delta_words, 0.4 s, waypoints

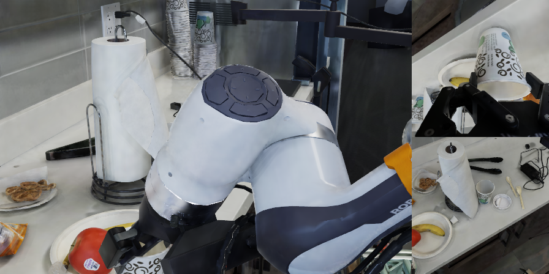R -85 403 596, -34 82 46, -81 0 -59, 78. Camera 502, 0 36 93, 100 0 0

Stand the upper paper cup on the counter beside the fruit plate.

R right 1 away 2 tipaway 0 open 11
